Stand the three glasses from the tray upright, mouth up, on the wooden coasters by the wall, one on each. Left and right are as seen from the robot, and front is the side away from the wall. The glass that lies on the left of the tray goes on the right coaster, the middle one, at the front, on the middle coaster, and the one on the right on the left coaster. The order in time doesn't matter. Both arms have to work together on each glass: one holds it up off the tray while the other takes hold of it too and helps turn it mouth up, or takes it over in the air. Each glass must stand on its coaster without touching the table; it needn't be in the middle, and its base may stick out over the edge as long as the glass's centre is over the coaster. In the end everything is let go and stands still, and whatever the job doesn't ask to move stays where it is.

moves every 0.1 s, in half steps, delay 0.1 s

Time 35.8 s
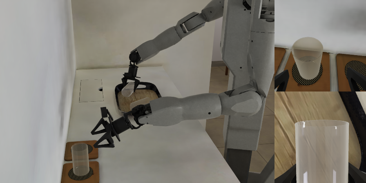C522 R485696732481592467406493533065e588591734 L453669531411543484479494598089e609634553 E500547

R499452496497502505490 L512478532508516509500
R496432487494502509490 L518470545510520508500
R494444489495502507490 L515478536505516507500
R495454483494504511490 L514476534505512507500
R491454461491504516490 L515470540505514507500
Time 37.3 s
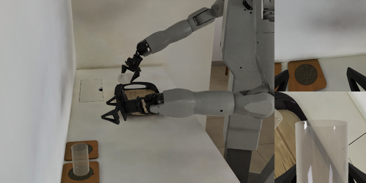C522 R481666702451572450414469540065e606587748 L463649561407525526519475595089e622635550 E500547

R493456438489502516490 L516468544508516509500
R490452437489502516490 L518468545506516509500
R489452437487502517490 L518468545505516507500
R489452437487502519490 L518468545507516507500
R488452435487502519490 L518468545508518509500
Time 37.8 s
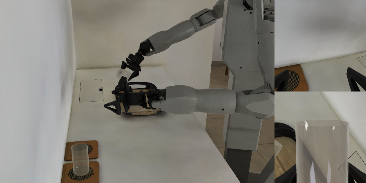C522 R479656688441559446420461545065e609589747 L467641572409516539534471590089e625635549 E500547

R492454434487500517490 L518468545508518509500
R491452428487500517490 L518468543505516507500
R489450429487500519490 L518468545505516507500
R489450429487500519490 L519466547508516509500
R489450431487500519490 L518468545508516509500
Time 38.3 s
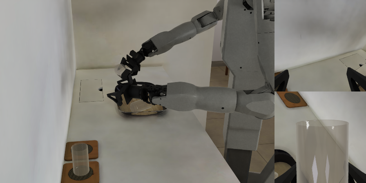C522 R477646673432545442427454550065e610592745 L471633584415508552548468582089e625635548 E500547

R489450431487500519490 L516468546508516509500
R489450431487500519490 L516466546506516509500
R489450429487502519490 L516466546506516509500
R489450429485502519490 L518464545508516509500
R489450429485500517490 L516462544508516509500
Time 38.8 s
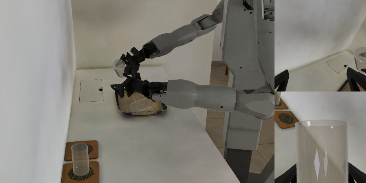C522 R474636658426528439435448556065e608596741 L475627595423499563560467573089e625635548 E500547

R489450431487500517490 L515462546508516509500
R489446431487500519490 L515462546508516509500
R490446433487500519490 L514464544506516509500
R494464454492500512490 L509476527503510508500
R495470462492500512490 L508478521503508506500
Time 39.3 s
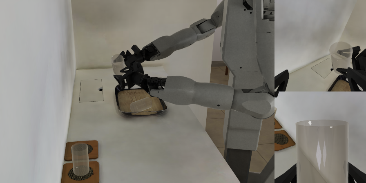C522 R472626643423512438442446561065e605602734 L479619606432490572571466562089e623635549 E500547

R492470467492502512490 L508480523505510505500
R492470469492502512490 L509478525505510505500
R494474469494500509490 L506480521503508506500
R495476474494500509490 L505486515503506506500
R495480483495500507490 L504490513503506504500
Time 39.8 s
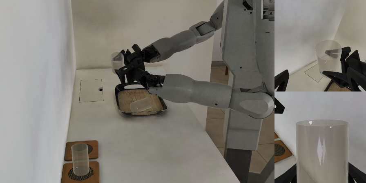C522 R471621636422503438447444564065e603604730 L481615611437485576576467556089e621635549 E500547

R496484489497500505490 L504492509
R496486491495500505490 L503494508502506502500
R496484489495502507490 L504494509503506504500
R495482485495502507490 L502494510503506504500
R495484485495500507490 L502492510501506504500
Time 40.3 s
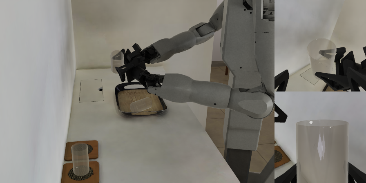C522 R471619633422498438450444566065e602606728 L482613613440482578579468553089e620635549 E500547

R496486489495500507490 L503494508
R497488494 L501496504
R498492498
R498492500
R498492500
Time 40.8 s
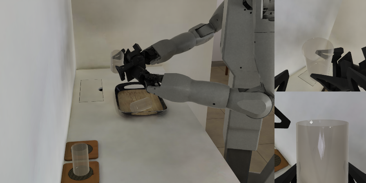C522 R471617631422494438451443567065e602607726 L482612614442481579580468551089e619635549 E500547

R498492500
R498494500
R498496500
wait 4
L490498514498504500500
L480496526494508501500
L465490545492508503500
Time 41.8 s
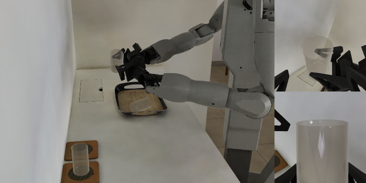C522 R471617631422493438452443567065e602607726 L481612616444481581581469549089e618635549 E500547

L457484553493508505500
L468488538494504503500
L473488531
L478492535
L479496530
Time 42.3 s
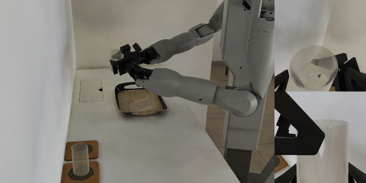C522 R471617631422493438452443567065e602607726 L474610626449483584585474547089e606634551 E500547

L484494525
L492494512502500500461
L496500503502500498461
L498502500500500498474
L502500502500500498486
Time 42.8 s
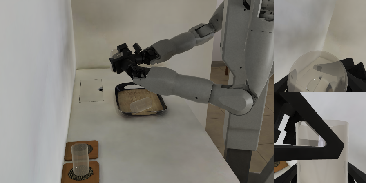C522 R471617631422493438452443567065e602607726 L471609629448483584584474547065e603634554 E500547

L502502502500500498486
L502502502500500498486
hold
hold
R500500500500500500526
R500500500500500500526
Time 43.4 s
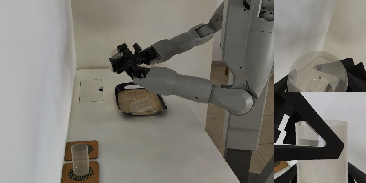C522 R471617631422493438452444567067e602607726 L471609629448484584584473547065e604634554 E500547

R500500500500500500521
L500496498
L500496498
hold
hold
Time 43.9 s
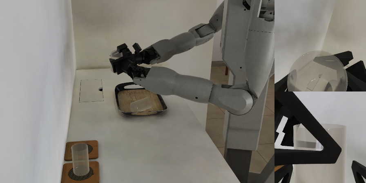C522 R471616631422493438452444567089e602607727 L471610630448485584584473547065e604634555 E500547

R512500508
R524502518
R543506535 L497500492
R556512553 L496500487498496498490
R543512545 L498502488
R529516535502502489500 L496504464495492497490
R523516528501502484500 L489506439493486495490
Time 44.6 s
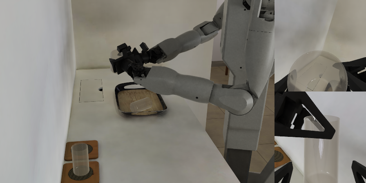C522 R480618639422494438452444567089e610604734 L471610629447486583583472548065e604634554 E500547

R520508519500502488500 L487506441493488495490
R517514523500502490500 L489506443493490495490
R517526527501502484500 L488506437493490495490
R522532531503502481500 L489504429493488495490
R513520524502502487500 L491504449495492497490
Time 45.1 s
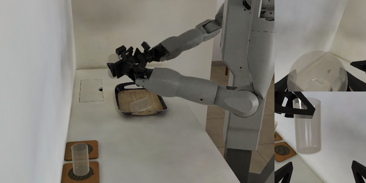C522 R484621643420502440447450568089e614602738 L468611615438492578577471558065e607634550 E500547

R514518522502502489500 L490506447493492497490
R517524525501502486500 L489508439493490495490
R523530526501502482500 L489508429493488493490
R515524524502502487500 L490506447495492495490
R515522524502502487500 L490506447495492497490
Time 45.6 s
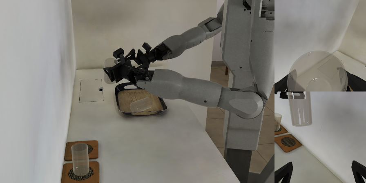C522 R487625647420510441443456569089e618600741 L466613602432498573571471565065e608633545 E500547

R518522523501502486500 L489508439495490497490
R523528526501502482500 L487510429493488495490
R515522524502502487500 L491506449493492497490
R513522524502502487500 L490508447493492495490
R517524523501502486500 L488508437493490495490
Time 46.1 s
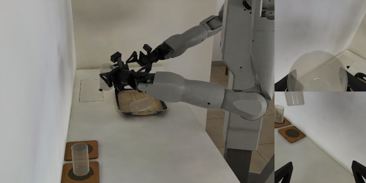C522 R491631653421520442439462570089e621597745 L462614585425503566563472572065e609633540 E500547

R523530526501502482500 L487512427493488495490
R517524523502502487500 L490508447495492497490
R514522522502502487500 L490512447495492495490
R517524523499502486500 L487514439495490493490
R521530527501502484500 L485518428493488493490
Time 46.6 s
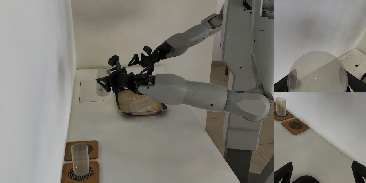C522 R494636657423529443437469571089e624595747 L460616572421508561557473578065e610632536 E500547

R517524523502502487500 L488512445495492497490
R514522522502502487500 L490512445493492495490
R518526521501500484500 L489516439493490493490
R521532527501502482500 L486520425493488493490
R515522524502502487500 L491514449495492497490
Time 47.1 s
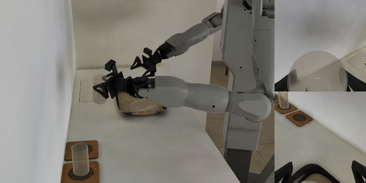C522 R498642662426538444434476571089e626594749 L457619559417514554550474583065e609631532 E500547

R516524521502502487500 L487518443493490495490
R518528521499502486500 L488522437493490495490
R521534527501502482500 L486522425493488493490
R516524519502500487500 L491516449495492495490
R514524522502502487500 L488516447493490495490
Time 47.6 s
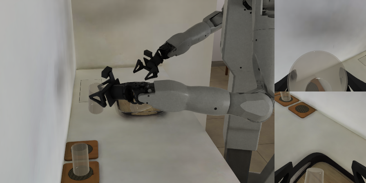C522 R501647666430546445432483572089e628592750 L454623544413519546541476588065e608630528 E500547

R517528523501502486500 L487520439493490495490
R521534527501502482500 L486526425493488495490
R515524524502502487500 L490518447493492495490
R514524522502502487500 L488514445493490497490
R518530521501502484500 L485516442493490497490
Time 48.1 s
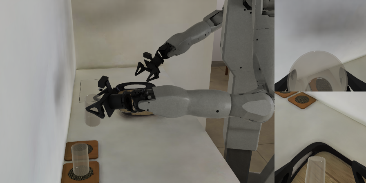C522 R504652670434553446432490573089e629590752 L452629530411525538533479592065e608628525 E500547

R521538527501502482500 L483524430493488495490
R516526521502502487500 L488518445495490495490
R516526521502502487500 L488516447493490497490
R518530521501502484500 L486522444493490497490
R521536525501502482500 L483528432493488495490
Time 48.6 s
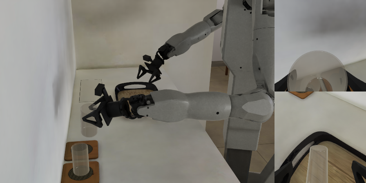C522 R507658674440561448432497574089e629590752 L449634518409529529525481595065e606627522 E500547

R514524520500502488500 L488520447495492495490
R514522520500502488500 L489518449493492497490
R516528521501502484500 L486526444493490497490
R519536525501502482500 L484536434493486495490
R513524518502502487500 L489526451493490495490
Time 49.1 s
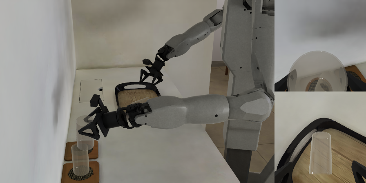C522 R511666679448568448434506575089e629589752 L447642506408533521516485597065e603626520 E500547

R513524516502502487500 L490526457493492497490
R516528519499502486500 L487532452493490497490
R520534521499502482500 L485544440493488495490
R512524518502502487500 L490530457495492495490
R506516509500502490500 L491530463495492497490
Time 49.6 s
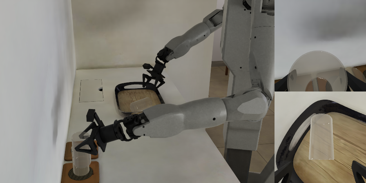C522 R515673684455574450436513576089e629590752 L445652494408538511507489599065e599625519 E500547

R505518507500502488500 L488540459493490497490
R507522505499502484500 L487552452493488495490
R505516505500500490500 L493538465495492495490
R500510498 L493530475495492497490
R497508496500500498500 L492528477493492497490
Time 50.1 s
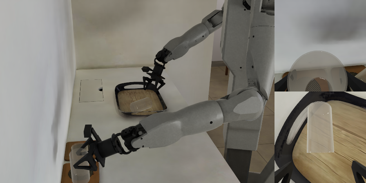C522 R516677685461578451438518577089e628590752 L444662485409541503499492600065e595624519 E500547

R499510494 L490528481493492497490
R499508494 L493528485495494497490
R499508496 L495522487498494498490
R500506498500500498500 L496516489
R500504498 L497510494
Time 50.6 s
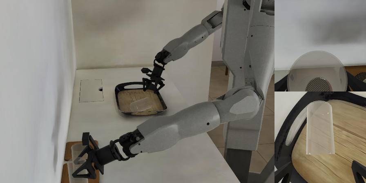C522 R516679685462578451439518577089e627591750 L443669481410543495493496600065e591623520 E500547

R500504498 L497508496498498498490
R500504498 L495508497495496497490
R499504496 L495512495495494497490
R499504496 L495512497
R499504496 L497510496
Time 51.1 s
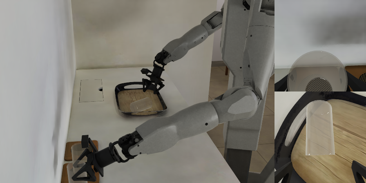C522 R515680684462578451439519577089e627592750 L442671480411544492490498599065e590623521 E500547

L499506496
hold
L498498498
L496496499
L496496499
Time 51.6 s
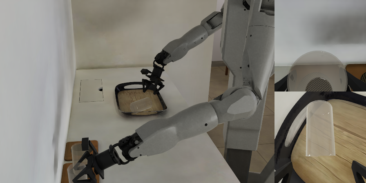C522 R515680684462578450439519577090e626592750 L442673479411545491489498599065e590623522 E500547

L498496500
hold
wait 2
R494508491 L502506498500498500490
R489518484 L502512500
R482534471502500500500 L500520500
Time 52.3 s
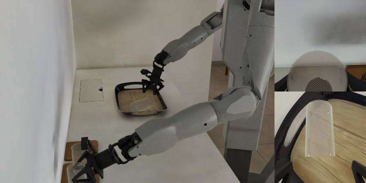C522 R515681683462578451439519577090e625593749 L442673479411544491489498599065e589623522 E500547

R479544461 L500524502
R476546458 L498522502498498498490
R475546464 L498518502
R479538473 L496514503
R482530479 L496510501
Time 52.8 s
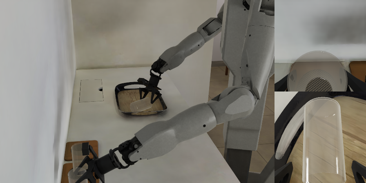C522 R511692675464579451438519576090e620601741 L443678479411545489488500599065e588623523 E500547

R487518486 L498506500
R490512492 L498504502
R493504497500500500461 L498502502500500500526
R496502501500500500461 L498502502500500500526
R498498500500500500474 L498502502500500500521
